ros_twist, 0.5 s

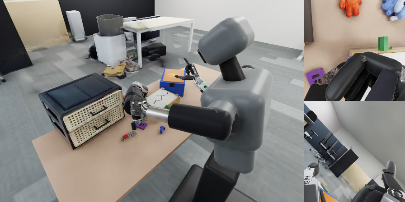R 392 -279 241, 88 32 35, -4 -69 73, 104, tips 23 -34 158, 11 101 145, -2 34 79, -16 33 80, -26 24 71. L 484 13 93, 29 -19 -94, -10 -98 17, 13, tips -24 31 159, -10 53 146, 2 34 81, 17 33 81, 27 23 72. Camera -56 613 679, 49 -64 -59, -80 -61 0

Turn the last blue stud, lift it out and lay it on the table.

right_twist: {linear: {x: 0.000, y: 0.000, z: 0.000}, angular: {x: 0.00, y: 0.00, z: 0.00}}
right_gripper: {position: 0.104}
right_thumb: {thumb_x: 0.000, thumb_y: 0.000, thumb_z: 0.000}
right_index: {index_x: 0.000, index_y: 0.000, index_z: 0.000}
right_middle: {middle_x: 0.000, middle_y: 0.000, middle_z: 0.000}
right_ring: {ring_x: 0.000, ring_y: 0.000, ring_z: 0.000}
right_little: {little_x: 0.000, little_y: 0.000, little_z: 0.000}
left_twist: {linear: {x: 0.004, y: -0.001, z: 0.004}, angular: {x: 0.00, y: 0.00, z: -0.01}}
left_gripper: {position: 0.000}
left_thumb: {thumb_x: 0.000, thumb_y: 0.000, thumb_z: 0.000}
left_index: {index_x: 0.000, index_y: 0.000, index_z: 0.000}
left_middle: {middle_x: 0.000, middle_y: 0.000, middle_z: 0.000}
left_ring: {ring_x: 0.000, ring_y: 0.000, ring_z: 0.000}
left_little: {little_x: 0.000, little_y: 0.000, little_z: 0.000}
